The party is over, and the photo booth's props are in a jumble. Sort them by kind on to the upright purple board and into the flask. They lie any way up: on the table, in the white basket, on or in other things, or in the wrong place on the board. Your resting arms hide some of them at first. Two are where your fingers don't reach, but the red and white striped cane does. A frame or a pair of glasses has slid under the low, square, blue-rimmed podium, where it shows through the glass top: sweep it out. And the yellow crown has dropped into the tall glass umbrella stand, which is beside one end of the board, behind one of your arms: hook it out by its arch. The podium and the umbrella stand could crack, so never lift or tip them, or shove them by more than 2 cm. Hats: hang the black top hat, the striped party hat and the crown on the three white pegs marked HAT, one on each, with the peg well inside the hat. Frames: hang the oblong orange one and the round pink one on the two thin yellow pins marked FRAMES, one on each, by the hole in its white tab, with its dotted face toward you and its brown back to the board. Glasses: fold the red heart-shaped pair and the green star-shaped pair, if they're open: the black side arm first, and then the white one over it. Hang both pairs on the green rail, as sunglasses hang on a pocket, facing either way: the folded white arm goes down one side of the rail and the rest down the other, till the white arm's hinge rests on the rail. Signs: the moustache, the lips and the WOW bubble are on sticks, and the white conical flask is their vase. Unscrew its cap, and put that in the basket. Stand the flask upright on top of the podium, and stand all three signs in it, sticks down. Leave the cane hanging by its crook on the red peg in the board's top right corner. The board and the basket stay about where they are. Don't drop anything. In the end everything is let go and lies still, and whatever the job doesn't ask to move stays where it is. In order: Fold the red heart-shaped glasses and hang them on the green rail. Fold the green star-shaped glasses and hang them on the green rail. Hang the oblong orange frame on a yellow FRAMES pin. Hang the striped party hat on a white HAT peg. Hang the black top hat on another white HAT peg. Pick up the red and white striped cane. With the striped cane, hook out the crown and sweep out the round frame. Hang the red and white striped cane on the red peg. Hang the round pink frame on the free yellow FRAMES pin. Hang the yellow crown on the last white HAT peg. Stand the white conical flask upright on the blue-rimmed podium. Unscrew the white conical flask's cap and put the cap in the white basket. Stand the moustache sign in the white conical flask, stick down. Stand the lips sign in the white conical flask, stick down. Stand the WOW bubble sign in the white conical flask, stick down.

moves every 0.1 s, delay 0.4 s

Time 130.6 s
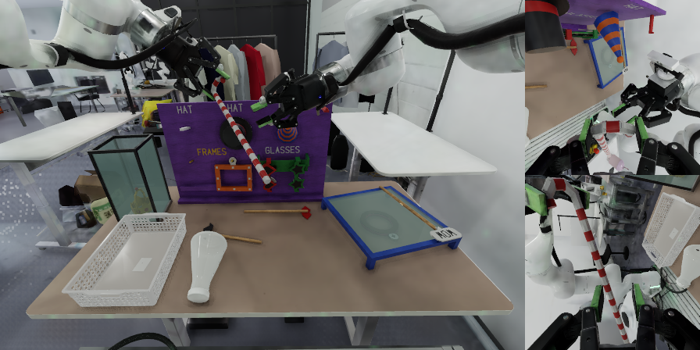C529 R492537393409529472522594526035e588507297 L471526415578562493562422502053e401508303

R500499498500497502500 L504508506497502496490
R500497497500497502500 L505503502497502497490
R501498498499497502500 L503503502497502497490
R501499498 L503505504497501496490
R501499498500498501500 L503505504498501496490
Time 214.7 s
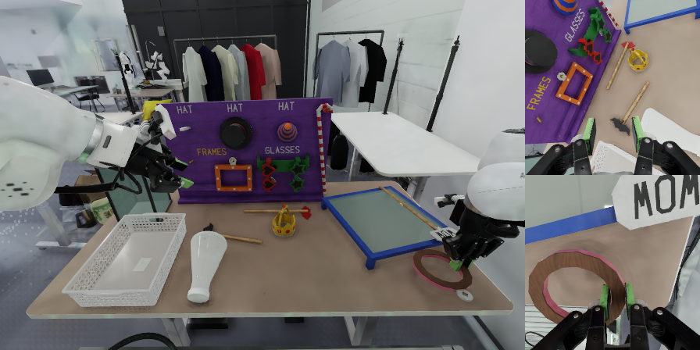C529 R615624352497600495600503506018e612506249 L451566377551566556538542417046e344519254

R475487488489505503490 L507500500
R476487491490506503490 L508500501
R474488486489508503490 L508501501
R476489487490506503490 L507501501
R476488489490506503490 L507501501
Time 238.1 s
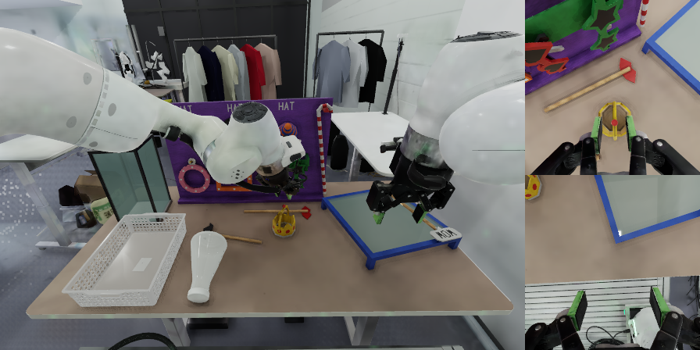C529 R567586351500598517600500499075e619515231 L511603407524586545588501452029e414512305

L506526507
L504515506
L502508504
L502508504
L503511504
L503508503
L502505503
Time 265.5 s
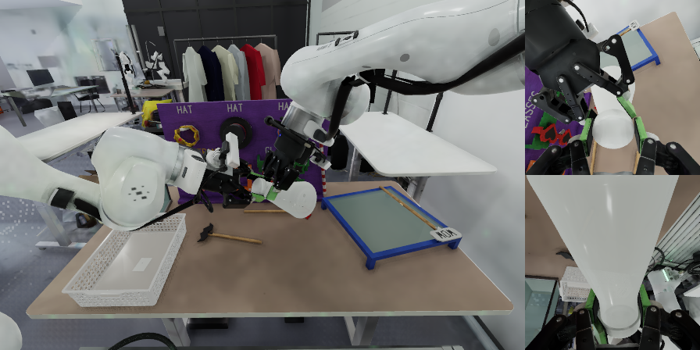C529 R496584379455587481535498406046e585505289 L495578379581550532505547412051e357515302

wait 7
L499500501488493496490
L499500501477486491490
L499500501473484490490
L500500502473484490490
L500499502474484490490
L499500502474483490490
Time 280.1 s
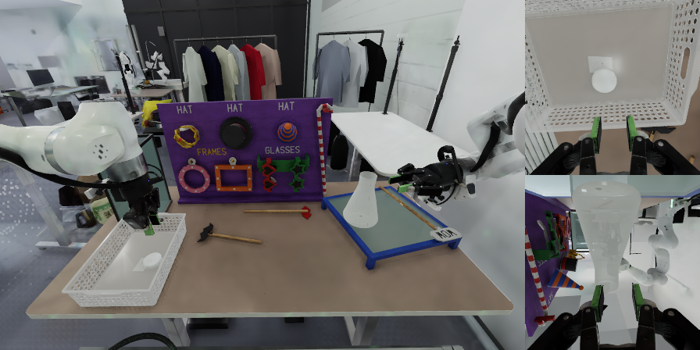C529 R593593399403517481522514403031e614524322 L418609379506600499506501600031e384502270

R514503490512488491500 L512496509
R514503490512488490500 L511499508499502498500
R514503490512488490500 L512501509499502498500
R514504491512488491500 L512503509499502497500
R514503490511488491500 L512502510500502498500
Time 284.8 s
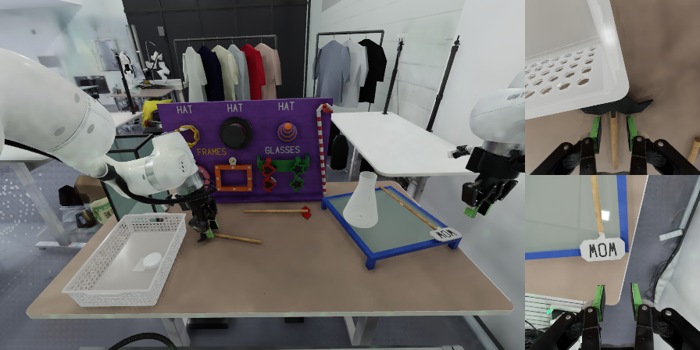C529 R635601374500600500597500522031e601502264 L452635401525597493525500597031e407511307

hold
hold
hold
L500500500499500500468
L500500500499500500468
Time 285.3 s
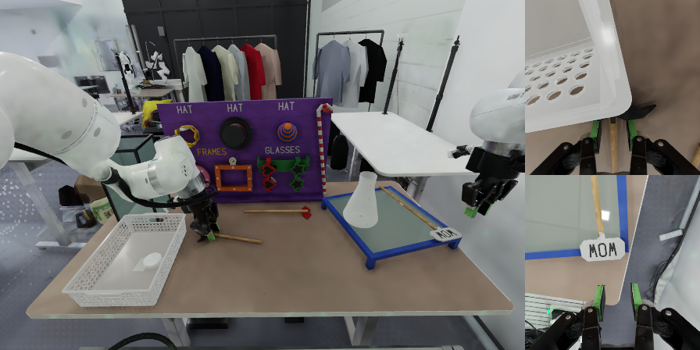C529 R635601374500600500597500522031e601502264 L452637401525597493525500597031e408512308

L500500500500500500472
L500501500500500501481
L500501499500500501490
L500501499500500500491
L500501499500500500491
hold
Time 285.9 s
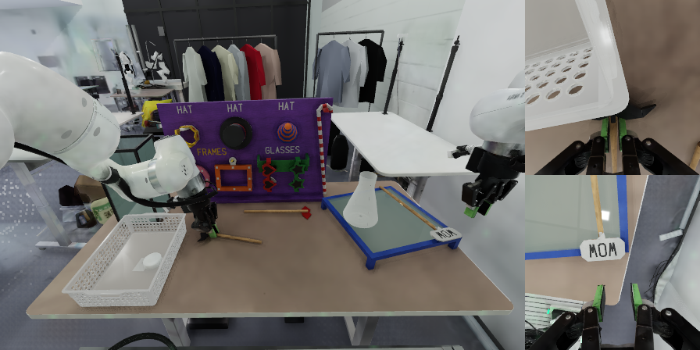C529 R635601374500600500597500522031e601502264 L452637401525597493525500597009e408512308

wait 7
L500485499
L500469499
L509455499502501501491
L518456498504503502491
L533462495507506504491
L539462495509507505491
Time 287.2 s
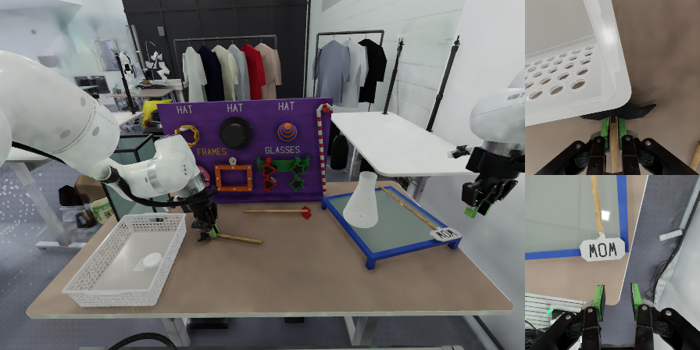C529 R635601374500600500597500522031e601502264 L453633401525597493525500597009e407511305

L540458495509506505491
L539459495509506505491
L539461495509507505491
L540460495510507505491
L539459495509507505491
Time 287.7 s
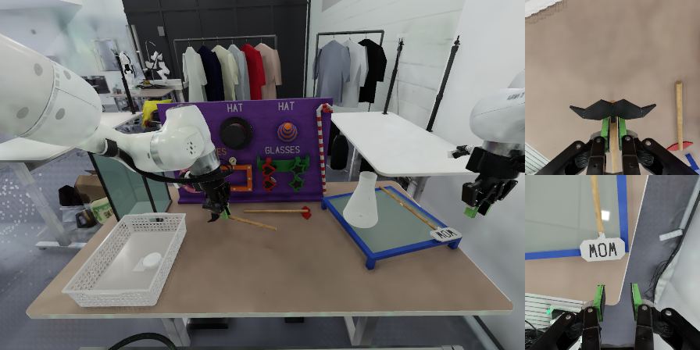C529 R635601374500600500597500522031e601502264 L469611398519598503535490593009e405507297

L538458495509506505491
L540459496509506505491
L541460496509507505491
L540461497509507505491
L539459497510506505491
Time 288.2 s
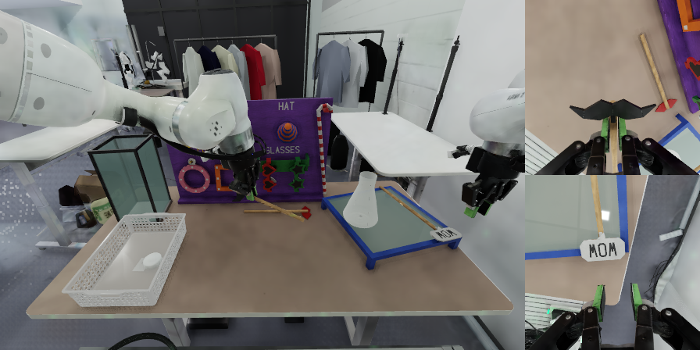C529 R635601374500600500597500522031e601502264 L491591395512598517550479584009e408506293

L539460497511507505491
L540462497511508505491
L539465500511508506491
L538466501512508506491
L538467501513509507491
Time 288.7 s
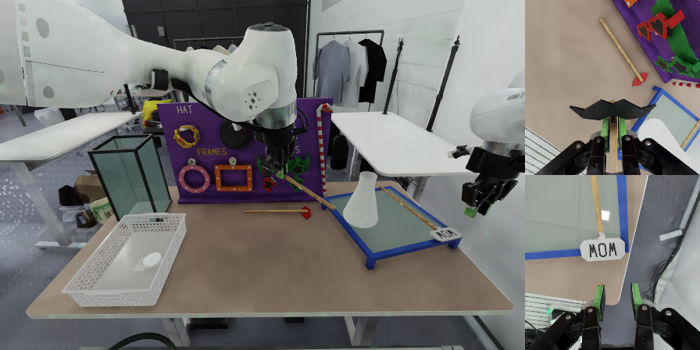C529 R635601374500600500597500522031e601502264 L513572391507594533564470571009e415508293

L536468501514510507491
L536468503514511507491
L537468503514511507491
L536469503514510507491
L536469502515510507491
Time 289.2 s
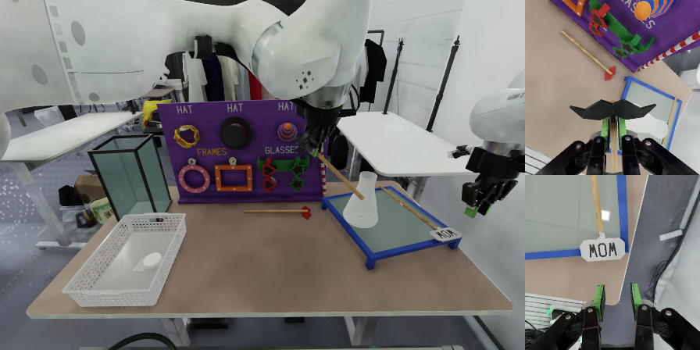C529 R635601374500600500597500522031e601502264 L533556390504585553579465551009e427514295

L533473503515511506491
L529476505514511506491
L524483508514511506491
L521486509515510506491
L516493510515511506491
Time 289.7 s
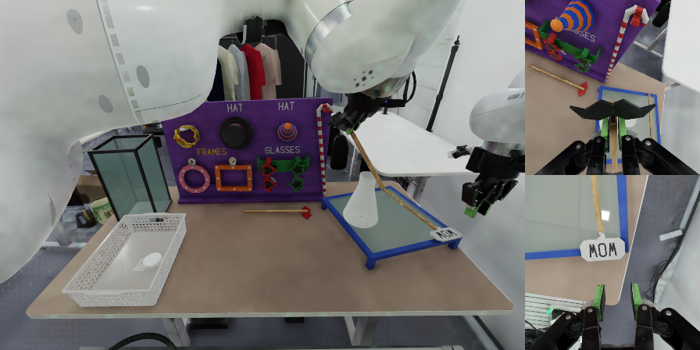C529 R635601374500600500597500522031e601502264 L553542391507569572592467523009e439523296

L513496510514511506491
L510499512514511506491
L509499511515511506491
L504499506509506503491
L503498505507505502491
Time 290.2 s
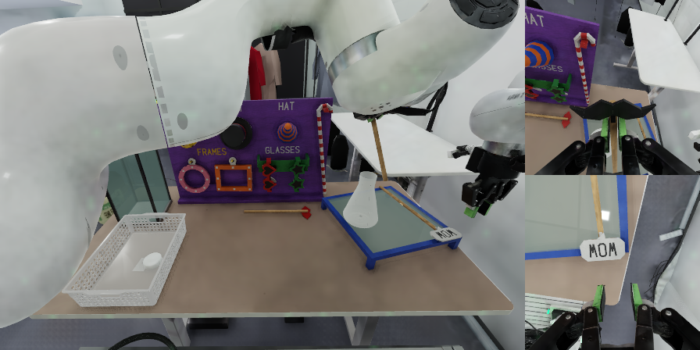C529 R635601374500600500597500522031e601502264 L564539394516551585597477495009e444526296

L505494506508506504491
L506498507509507504491
L502498506505503502491
L502495505505503501491
L503496505506504502491
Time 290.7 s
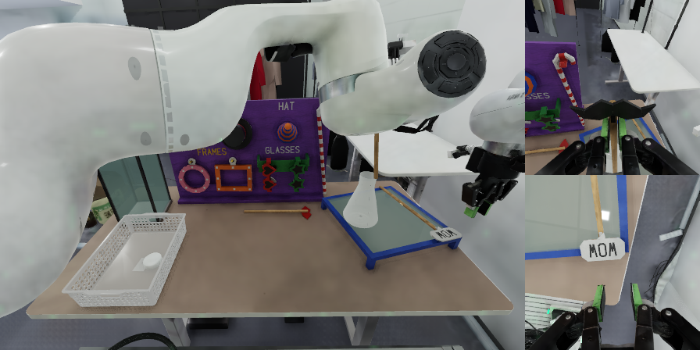C529 R635601374500600500597500522031e601502264 L569540397526537589597489477009e442525296

L505498506507506502491
L504498506507505502491
L502496505506503501491
L500496503
L500495502
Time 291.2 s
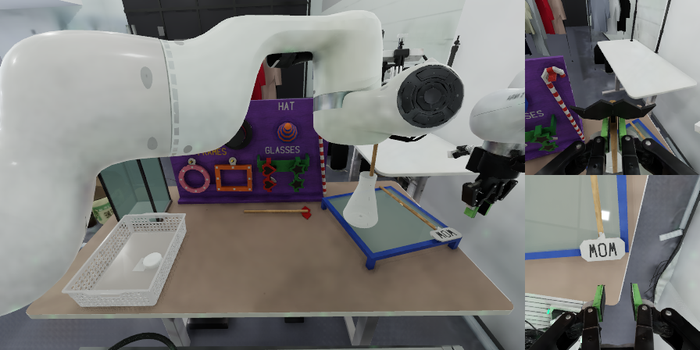C529 R635601374500600500597500522031e601502264 L571541400532530590595497468009e442525297

L499494502
L498495502
L499496502
L498496502
L499497501
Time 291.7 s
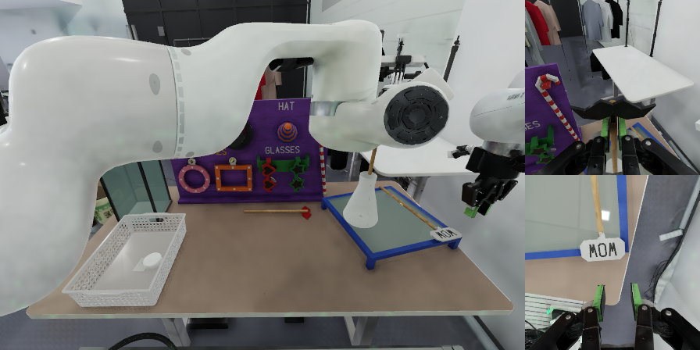C529 R635601374500600500597500522031e601502264 L572541400534526590594500465009e442525297

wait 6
L500506500
L501513500501501500491
L501518500
L501518500
L499522499502500499491
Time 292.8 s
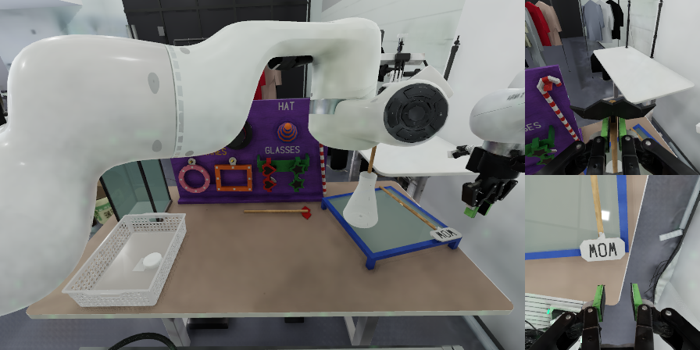C529 R635601374500600500597500522031e601502264 L572541401534525591594500465009e442525297

L499528497504500499491
L499534496505500498491
L500532497505500498491
L499529498506500498491
L499529498506500497491
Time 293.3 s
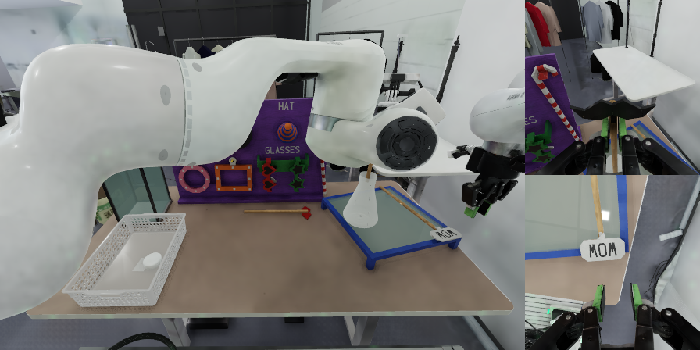C529 R635601374500600500597500522031e601502264 L572552400534522591594500465009e443526296

L499528498506500497491
L499525499506500498491
L500516499504500498491
L500513499503501498491
L499511500503501499491
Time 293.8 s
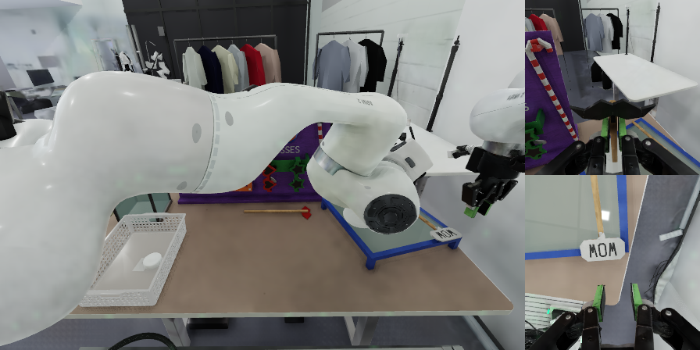C529 R635601374500600500597500522031e601502264 L571568399535512593594500465009e446528294

L499513501503500499491
L500511500
L501506499
L500505501
L500507502501500500491
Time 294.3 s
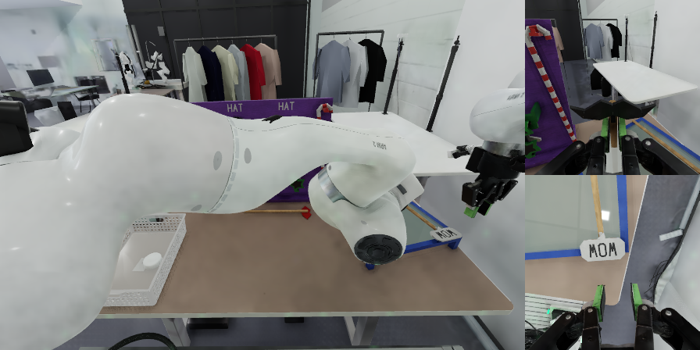C529 R635601374500600500597500522031e601502264 L571576399536505593593500464009e449530293

L501509502
L501509502
L501504501
hold
hold
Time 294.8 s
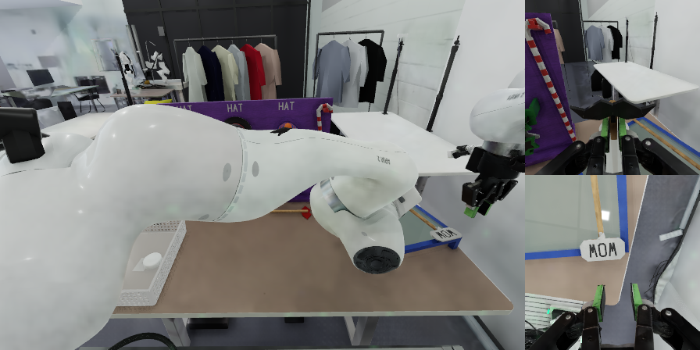C529 R635601374500600500597500522031e601502264 L571579399535503593594500465009e450531293

hold
L501500500500500500514
L501500500500500500511
L500500500500500500510
L499501500500500500508
L500500500
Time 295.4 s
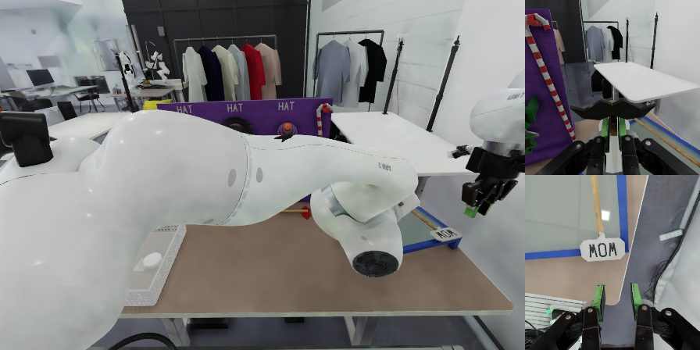C529 R635601374500600500597500522031e601502264 L571580399535503593594500465009e451532293

hold
hold
hold
hold
hold
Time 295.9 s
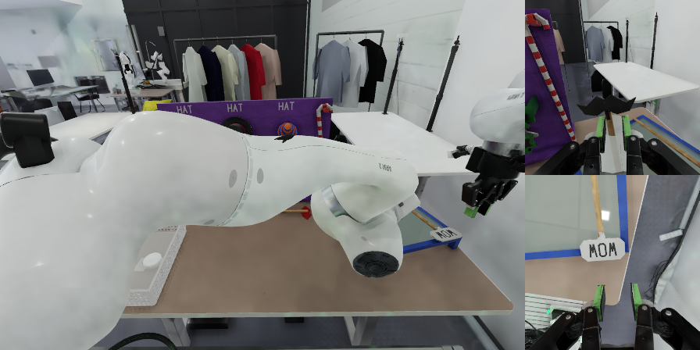C529 R635601374500600500597500522031e601502264 L572580399535503593594500465020e450532293

hold
L496499490
L492497480
L487495471
L487496473
L490499481
L493500486
L494499487
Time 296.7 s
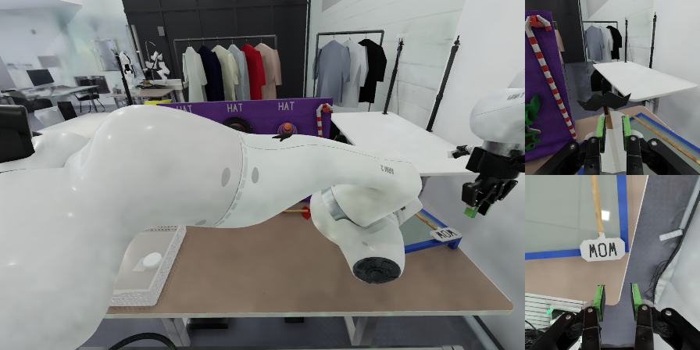C529 R635601374500600500597500522031e601502264 L570579392536503593593500464020e449529291

L494499487
L494499489
L495500493
L496500493
L497499493
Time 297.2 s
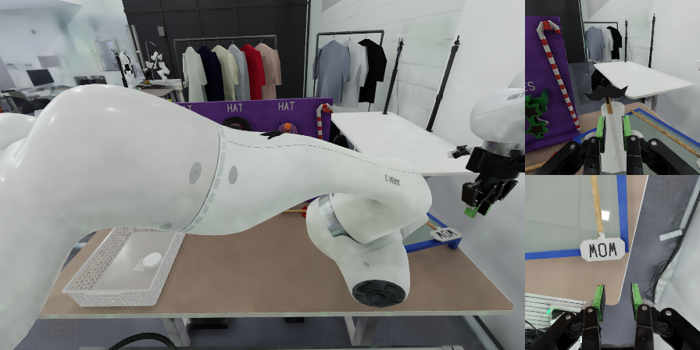C529 R635601374500600500597500522031e601502264 L566579384536503593593500464020e444524286

L497499492
L496499494
L497500496
L498500499
hold
